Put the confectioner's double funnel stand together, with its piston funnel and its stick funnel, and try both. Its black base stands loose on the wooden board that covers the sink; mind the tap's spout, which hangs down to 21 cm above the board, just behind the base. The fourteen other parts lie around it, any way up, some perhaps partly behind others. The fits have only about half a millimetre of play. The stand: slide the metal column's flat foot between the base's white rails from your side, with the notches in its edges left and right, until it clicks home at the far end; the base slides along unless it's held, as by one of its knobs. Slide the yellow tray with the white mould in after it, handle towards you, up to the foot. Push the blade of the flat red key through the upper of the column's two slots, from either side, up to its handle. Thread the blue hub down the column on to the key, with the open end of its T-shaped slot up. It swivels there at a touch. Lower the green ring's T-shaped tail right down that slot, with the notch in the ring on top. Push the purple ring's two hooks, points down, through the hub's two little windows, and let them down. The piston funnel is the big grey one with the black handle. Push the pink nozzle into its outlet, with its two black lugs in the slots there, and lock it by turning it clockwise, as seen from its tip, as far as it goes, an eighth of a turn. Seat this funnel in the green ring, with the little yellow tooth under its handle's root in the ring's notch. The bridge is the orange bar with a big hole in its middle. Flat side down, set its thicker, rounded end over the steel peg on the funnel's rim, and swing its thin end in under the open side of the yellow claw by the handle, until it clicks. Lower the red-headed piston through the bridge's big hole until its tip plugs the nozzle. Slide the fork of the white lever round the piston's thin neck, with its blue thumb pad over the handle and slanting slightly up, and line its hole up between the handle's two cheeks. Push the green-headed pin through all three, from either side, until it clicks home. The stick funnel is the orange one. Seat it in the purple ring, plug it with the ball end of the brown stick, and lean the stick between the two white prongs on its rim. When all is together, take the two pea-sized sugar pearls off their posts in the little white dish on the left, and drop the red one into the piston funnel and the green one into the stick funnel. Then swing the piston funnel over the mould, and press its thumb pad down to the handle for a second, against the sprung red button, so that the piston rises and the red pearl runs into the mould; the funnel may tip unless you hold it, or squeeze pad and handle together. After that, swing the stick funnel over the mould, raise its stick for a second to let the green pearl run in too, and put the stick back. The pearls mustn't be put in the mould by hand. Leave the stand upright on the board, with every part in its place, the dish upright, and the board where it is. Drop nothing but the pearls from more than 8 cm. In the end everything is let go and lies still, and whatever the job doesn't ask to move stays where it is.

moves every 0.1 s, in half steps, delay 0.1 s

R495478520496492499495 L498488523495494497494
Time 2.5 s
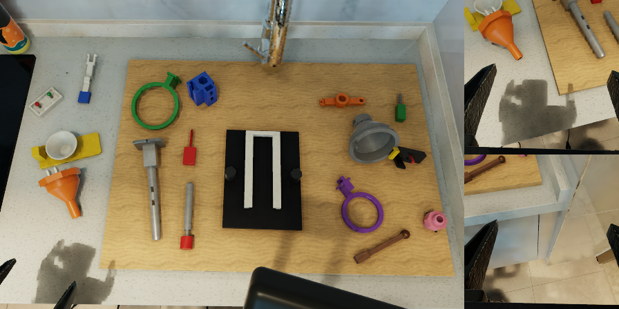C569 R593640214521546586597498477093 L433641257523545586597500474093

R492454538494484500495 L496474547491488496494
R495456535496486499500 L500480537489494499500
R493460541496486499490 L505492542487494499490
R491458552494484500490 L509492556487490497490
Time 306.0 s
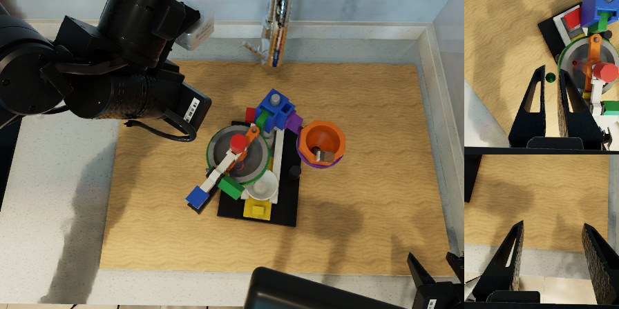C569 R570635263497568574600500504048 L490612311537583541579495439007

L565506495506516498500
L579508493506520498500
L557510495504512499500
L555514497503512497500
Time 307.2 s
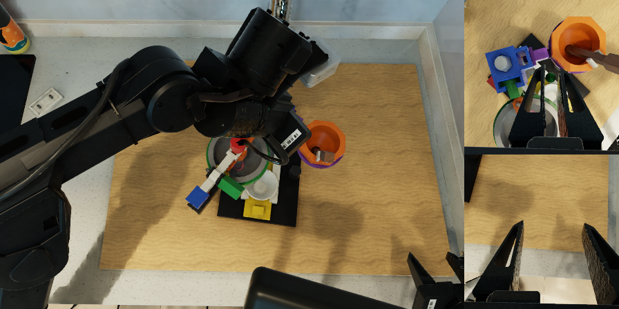C569 R570635263497568574600500504048 L525621309552578534556499417007

L540530504502508499500
L540528504501508498500
L534528503502508499500
L526522503502506499500
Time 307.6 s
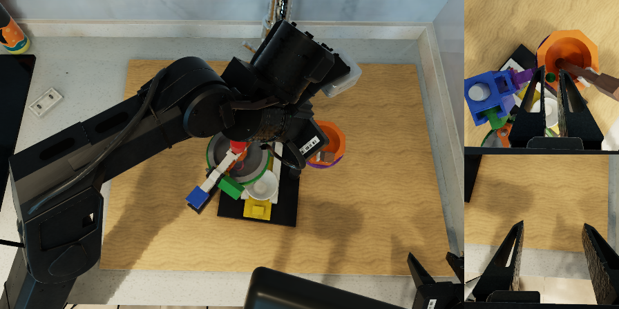C569 R570635263497568574600500504048 L531625309554577533552500415007

L518518504
L511516503
L507516504
L505516505500502500500
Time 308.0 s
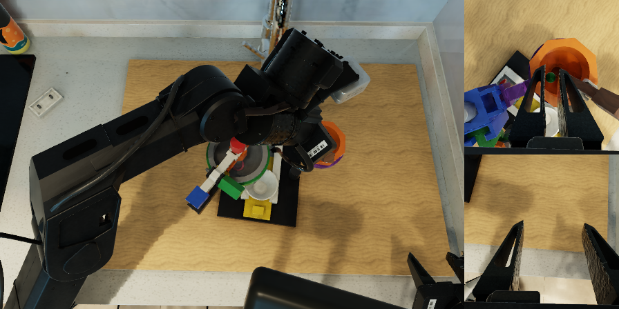C569 R570635263497568574600500504048 L534628309555577532551500414007

L505514505
L505516505
L502514506
L499508504
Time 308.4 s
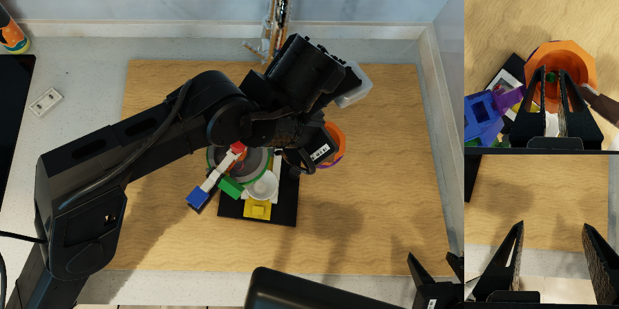C569 R570635263497568574600500504048 L535630309556577532550500413007

L499504504
L500500506
L500500506
L499500504
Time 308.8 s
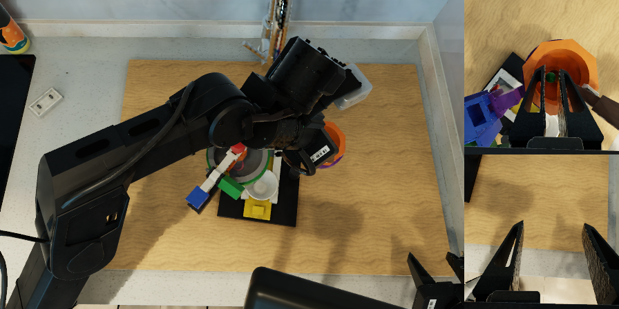C569 R570635263497568574600500504048 L535631309556577531550500413007

L499500504
hold
hold
hold
hold
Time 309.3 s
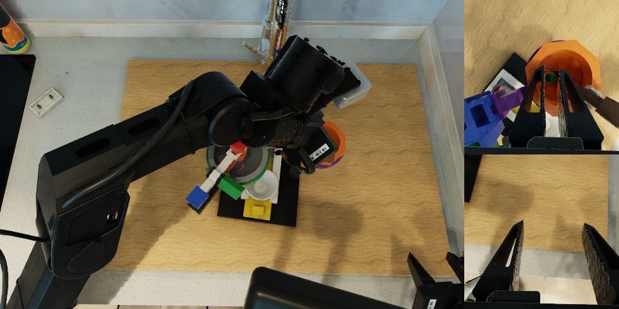C569 R570635263497568574600500504048 L535631310556577532550500413007

L500500500500502500510
L500500500500502500510
L498500501500500500507
hold
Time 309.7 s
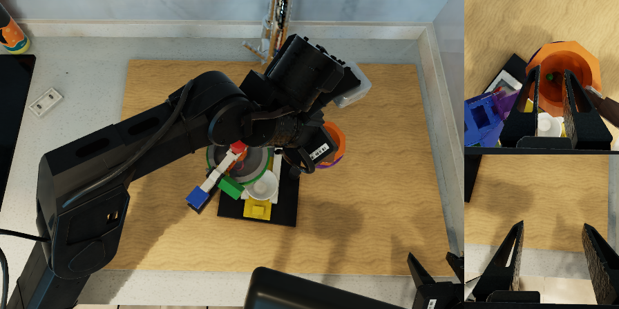C569 R570635263497568574600500504048 L535631310556577531549500413016

hold
hold
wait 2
R480500501498498515500 L487480491
R459500501494498533500 L474458482
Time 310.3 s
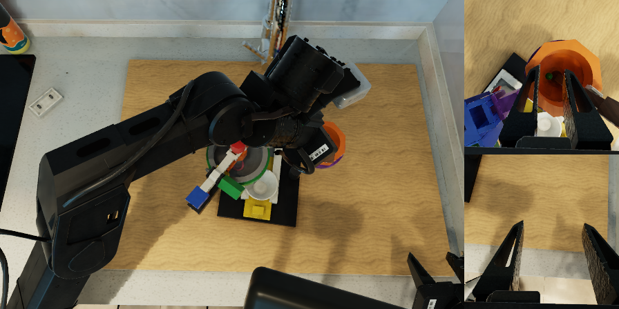C569 R569635263494568573600504505048 L534631309556577531549500413016

R441494504492496548507 L467442478506504498500
R429492505492496556507 L469438477510508497500
R426492504491498558506 L477450469520528499510
R426496502491496558500 L484458465532544497510
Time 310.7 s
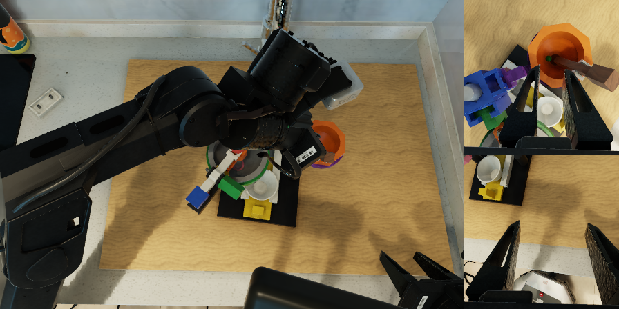C569 R553633264462562569588548505056 L529622304559574531536510407023

R426496502491496558500 L489472459536550496513
R427500499489496557500 L491476461538552496508
R427500497491496558505 L495484468535546499511
R425500498491496558505 L499490473531542500507
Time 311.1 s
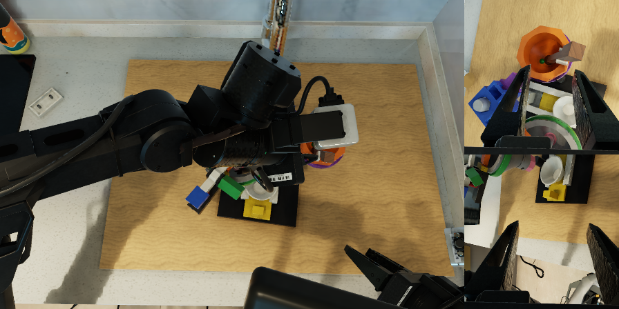C569 R540631265440546565562578502058 L528619298569567527505532406035

R427504497491494556505 L509502481522532498500
R429502497491494556500 L516514489515520500500
R439504496490496548500 L511512495508510500500
R446506494492496539500 L505508496
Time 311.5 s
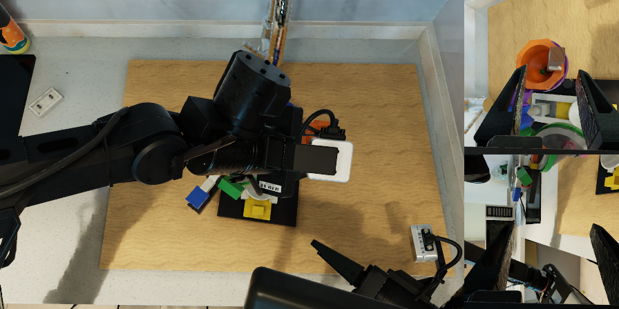C569 R526630265424522562526596498063 L530619296574563523490544411038

R459504495495496528500 L501504498
R468504496498498521500
R482502496497498511500
R493504496
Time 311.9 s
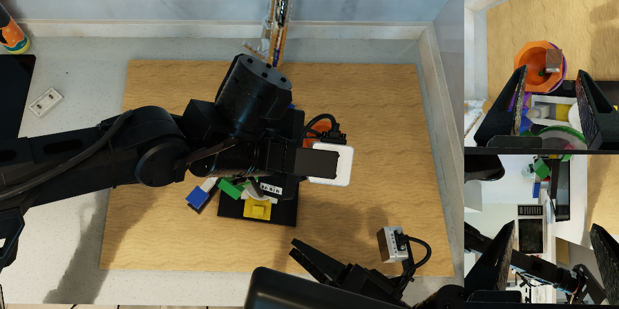C569 R520630265421511560511599496063 L530620296574563523490544411038

hold
hold
hold
L513508501
L521514501
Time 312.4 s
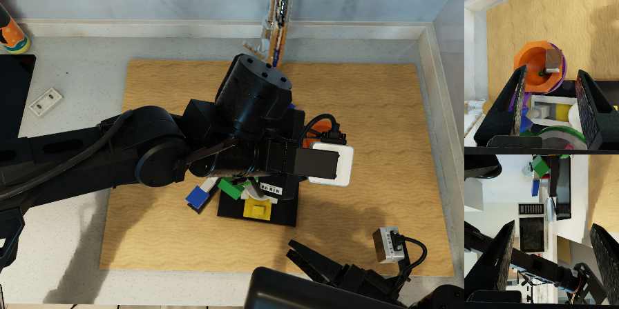C569 R520630264421511560511599495063 L531621296574563523490544411038

L521518501
L519516501
L515512502
L513510503
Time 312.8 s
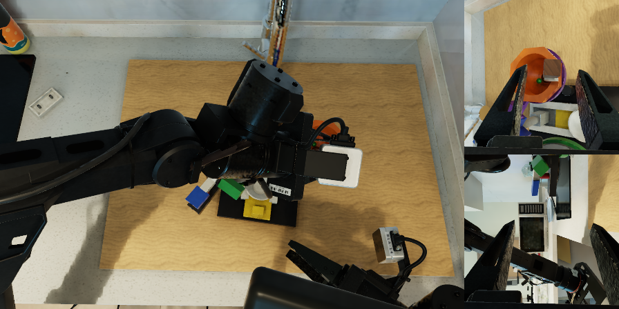C569 R520630264421511560511599495063 L534623296574563522489544411038

L511508501
L511508503
L512508505
L512508505
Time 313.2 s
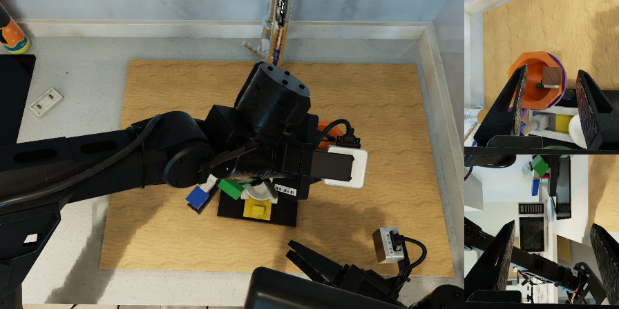C569 R520630264421511560511599495063 L536625297574563522489544411038

L507506502500500500461
L502504501500500500461
L500500500500498500476
L500500500500498500487
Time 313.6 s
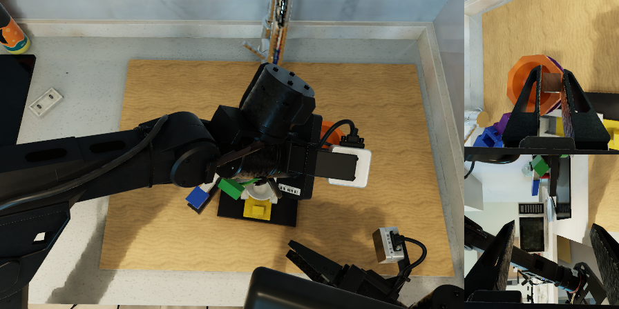C569 R520630264421511560511599495063 L537625297574563522489544411013

L501500502500500500487
L500500500500500500487
L500500500
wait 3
L512500515500486500490
L526500528500474500490
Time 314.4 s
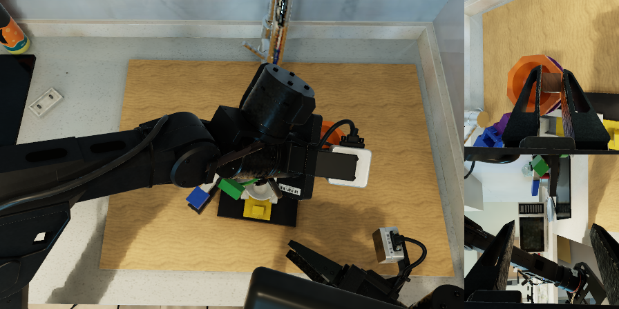C569 R520630264421511560511599495063 L537625298573563525493543410013

L523502523501482502490
L520504519501484502490
L518504522500482500490
L517504524501482502490
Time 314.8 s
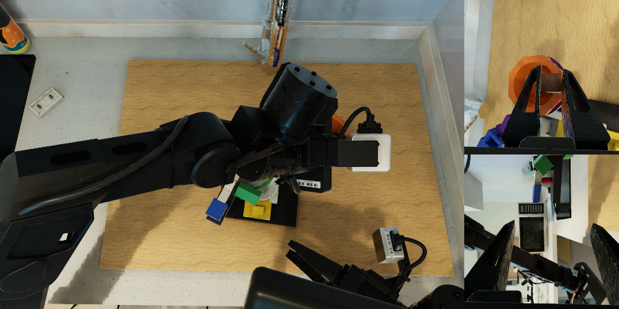C569 R520630264421511560511599495063 L542625303568564536507544410013

L513504517501486502490
L512504513500490500490
L510504514500490500490
L508504514500490500490
